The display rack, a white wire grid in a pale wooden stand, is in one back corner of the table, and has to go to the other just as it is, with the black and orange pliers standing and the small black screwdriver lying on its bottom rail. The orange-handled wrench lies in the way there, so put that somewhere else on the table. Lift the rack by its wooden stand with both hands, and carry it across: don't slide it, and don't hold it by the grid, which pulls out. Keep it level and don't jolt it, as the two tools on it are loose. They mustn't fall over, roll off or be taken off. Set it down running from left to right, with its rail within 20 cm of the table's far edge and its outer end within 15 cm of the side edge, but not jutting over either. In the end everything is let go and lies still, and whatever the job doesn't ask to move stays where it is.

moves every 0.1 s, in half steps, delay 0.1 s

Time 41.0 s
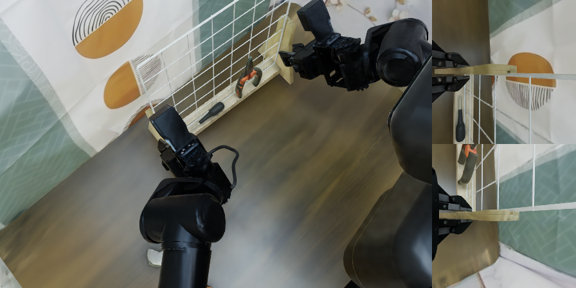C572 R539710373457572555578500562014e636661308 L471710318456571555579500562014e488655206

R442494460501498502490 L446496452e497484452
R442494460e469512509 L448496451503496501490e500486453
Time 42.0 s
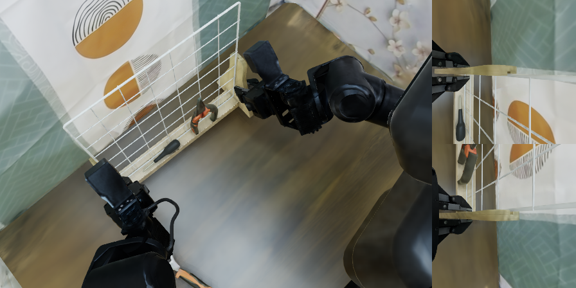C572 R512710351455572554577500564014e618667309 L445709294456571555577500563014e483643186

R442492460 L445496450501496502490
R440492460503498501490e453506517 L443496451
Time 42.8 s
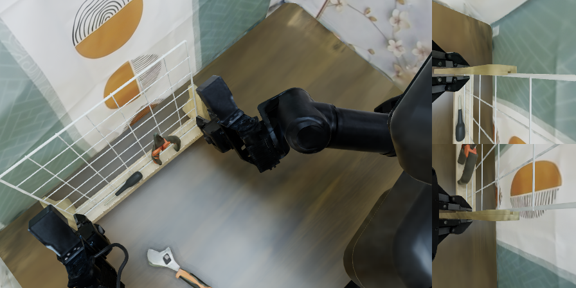C572 R491710332455572553576500565014e599669309 L425710274454571554576500565014e481632176

R440490460503498501490 L445496450e503488486
R444490463 L448496453500496500490e505492490
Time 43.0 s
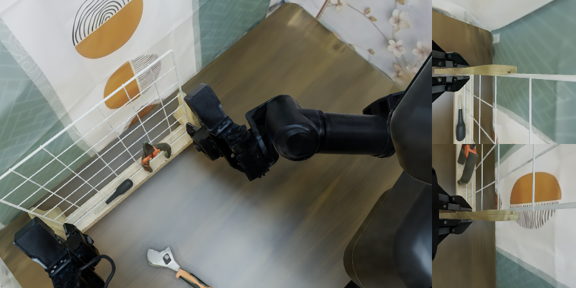C572 R485710328454572552575500566014e594669309 L420709269454571554576500565014e480631175

R464492477e463494520 L465498470
R472502487e473494525 L473508480
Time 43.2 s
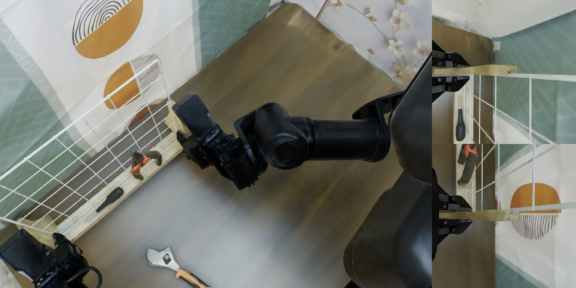C572 R481710324454572552575500566014e589668309 L416710265454571553575500566014e481630174

R473512491 L479518482
R477512489 L479520482
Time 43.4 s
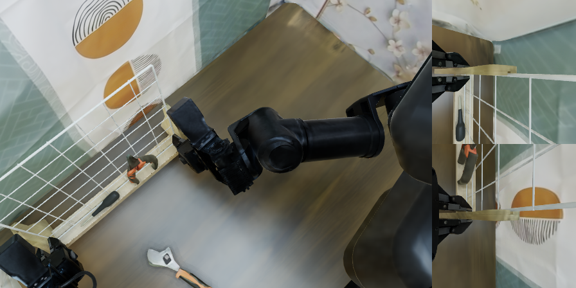C572 R478711322454572552575500566014e587668311 L413711263454571553575500566014e481630174

R486512497e484494521 L486518490
R493512503e491496527 L493516498
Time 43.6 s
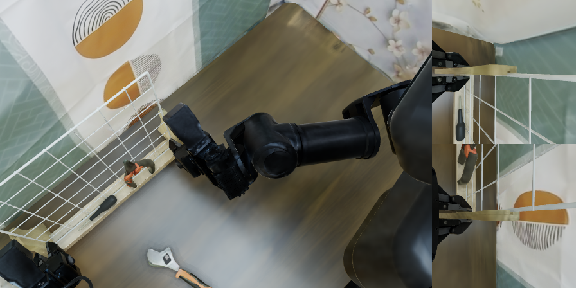C572 R477714321454572552575500566014e585667311 L412713262454571553575500566014e481631174

R495508508 L496514501
R495506508 L496510501
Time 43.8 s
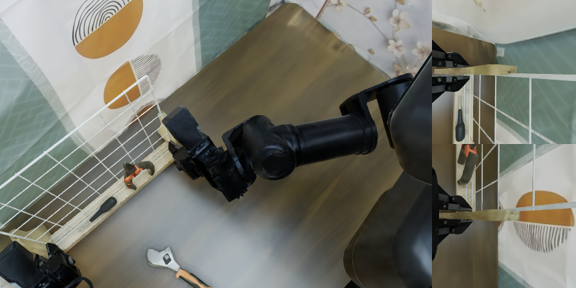C572 R477715321454572552575500566014e584667313 L412715261453571553575500566014e481632175

R496502506 L498506501
R496500506e495496527 L496504501
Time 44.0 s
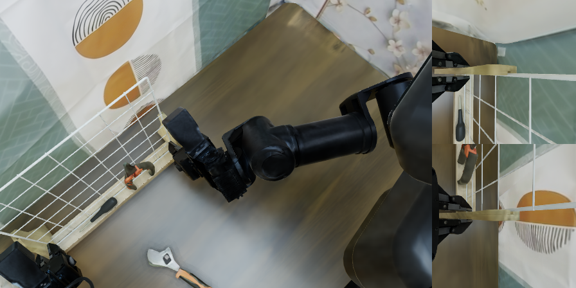C572 R476717321454572552575500567014e584667314 L412716261453571552575500566014e481633175

R496502506e492494531 L496506501
R495504510 L499508503
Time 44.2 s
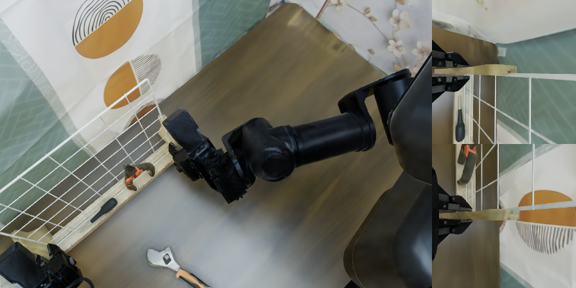C572 R476717320454572552575500566015e583666316 L411717261453571553575500566014e482633176

R498506507 L501510502
R500506506 L500508500
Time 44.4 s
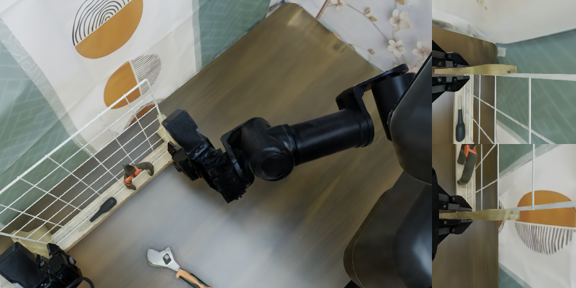C572 R476717321453571553575500566015e583666317 L411717262453571553575500567014e482634176

R501504504e500498511 L502506499
R503504503e500498511 L504506499
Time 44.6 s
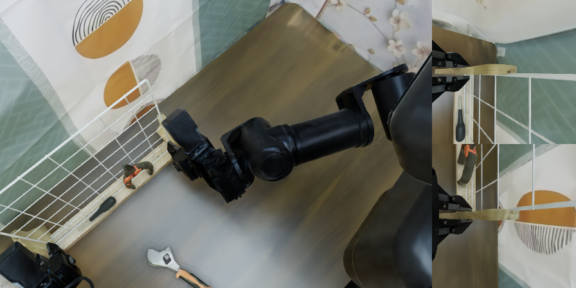C572 R476718321453571553575500566015e582666317 L411717262453570553575500567014e482634176

R503504503 L504506499
R503504503 L504506499
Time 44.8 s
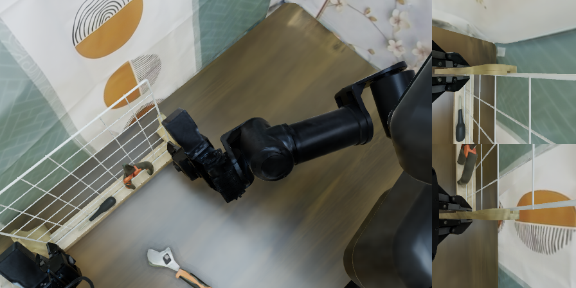C572 R476718321453571553575500566015e582666318 L411717262453570553575500567014e482634176

R503504503 L504506499
R503504503 L504506499
R503504503 L504506499
R503502503500500500524 L503506497500500500525
R503502503500500500524 L503506497500500500525
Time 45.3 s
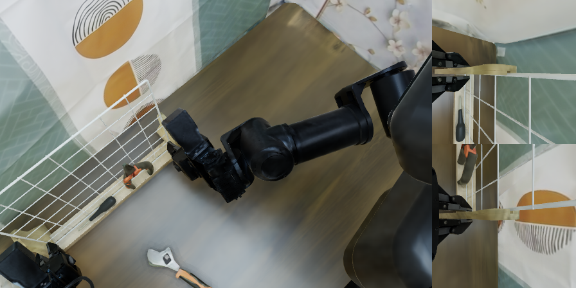C572 R476718321453571553575500566016e582666318 L411718262453570553575500567016e482634176

R503502501500498500521 L504504499500500500521
R498500494500498500506 L503500501500500500505
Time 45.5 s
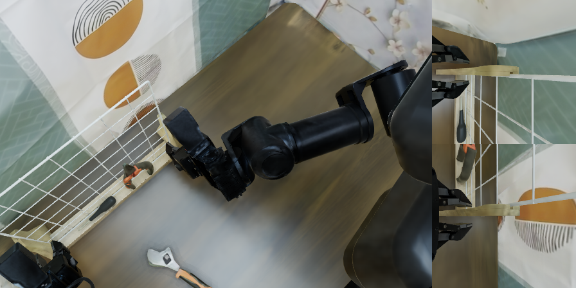C572 R476718322454571553575500566034e583666319 L411718261453570553575500567035e482634176

R498498494
R497496497
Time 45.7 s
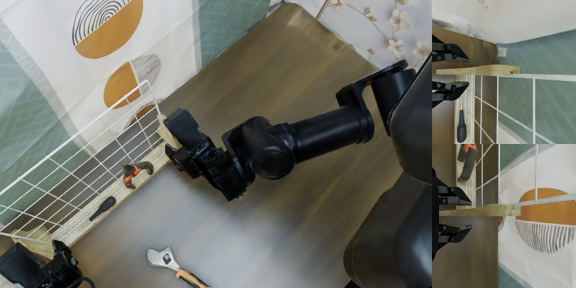C572 R476718322454571553575499566038e583666319 L411718261453570553574500567037e482634176

R497496497
R497496499
R502490493 L505492496
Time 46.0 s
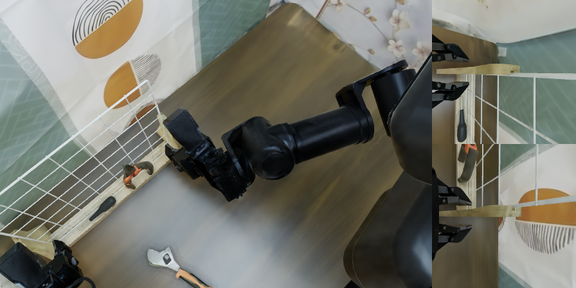C572 R476718322453571553575499566038e583666319 L411718262453571553575500567037e482634176

R507484489 L509486490
R518474479500500500508 L516472479500500500508
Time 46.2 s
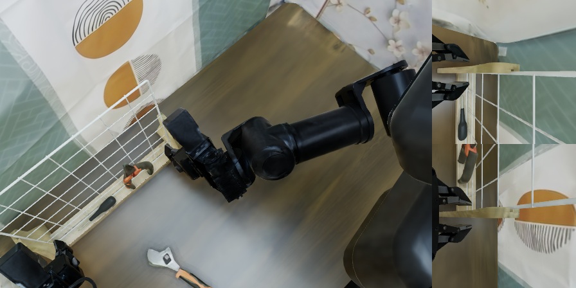C572 R476717321453571553575500566038e583666319 L412718261453570553575500567037e482633175

R528470472500500500508 L523462470500500500508
R531466469498500501511e520504508 L526460467498500501511
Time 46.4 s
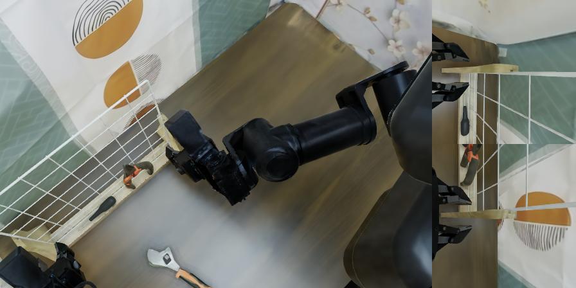C572 R478713319453570553575500566042e584666319 L414714259453570553574500567042e482630172

R531466469497500499507e520504508 L528462466498502501507
R522472479500498500506 L523472475500502500507
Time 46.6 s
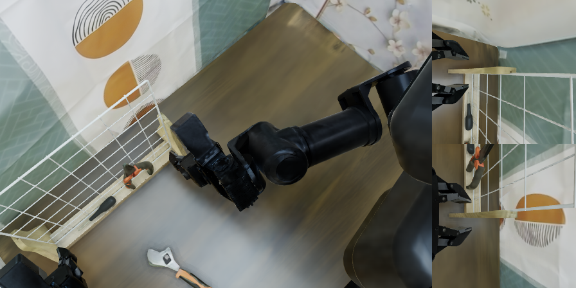C572 R481710316453571553575500566048e586666319 L416710256452570553574500567048e482624168

R515480484 L514482480
R512494493 L509492490
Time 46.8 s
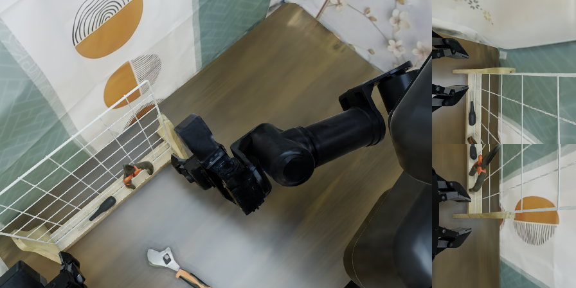C572 R483707314453571553575500567052e587667319 L418707254453570553575500567051e482619166

R506500498 L500496496
R504504500
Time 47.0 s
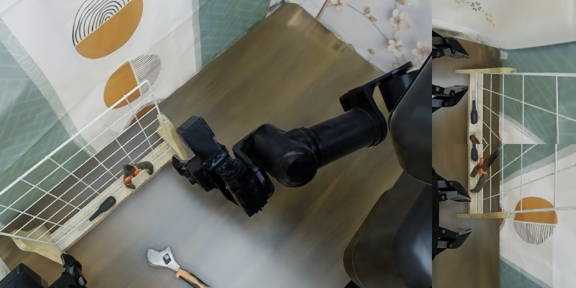C572 R483706313452571553575501567052e587667319 L419707253453570553575500566052e481617165

R504504500
R504504500
R503504501
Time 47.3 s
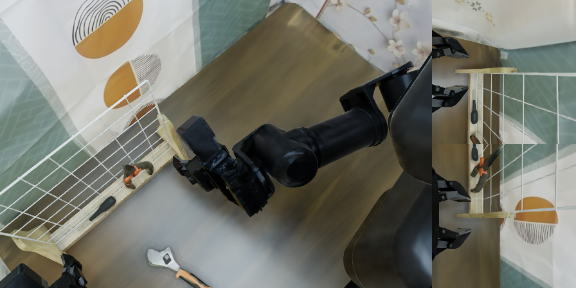C572 R483706313453571553575500567052e588667319 L419707253453570553575500566053e481617165

hold
hold
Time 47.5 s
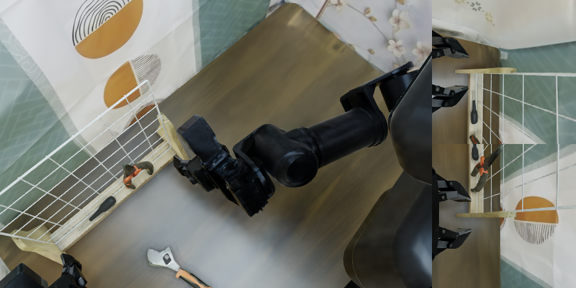C572 R484706313453571553575500567052e588667319 L419707253453570553575500566053e481617165

hold
hold
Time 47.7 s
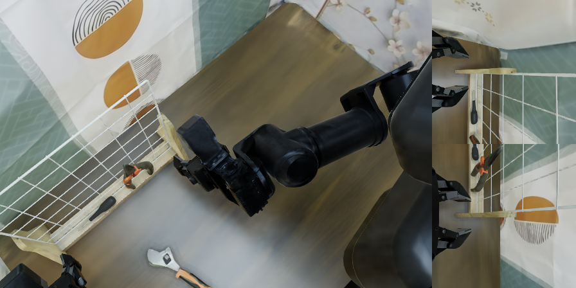C572 R484706313453571553575500567052e588667319 L419707253453570553575500567053e481617165

hold
hold
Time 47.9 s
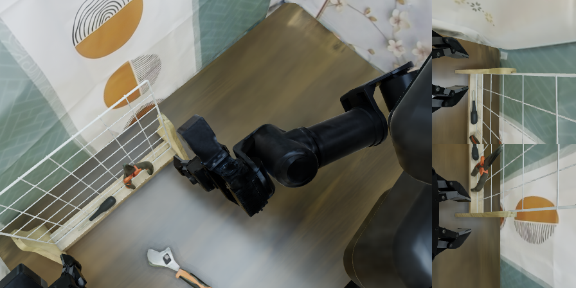C572 R484706313453571553575500567052e588667319 L419707253453570553575500567053e481617165

hold
hold
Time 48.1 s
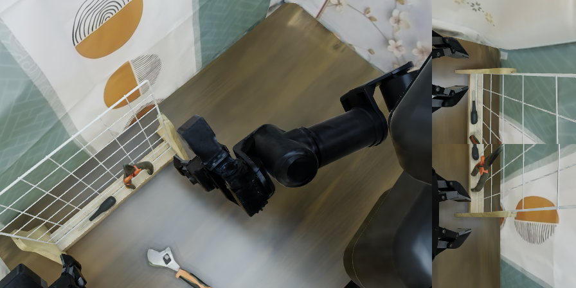C572 R484706313453571553575500567052e588667319 L419707253453570553575500567053e481617165

hold
hold
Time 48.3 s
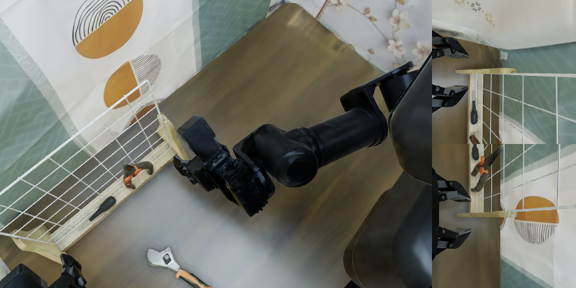C572 R484706313453571553575500567052e588667319 L419707253453570553575500567053e481617165

hold
hold
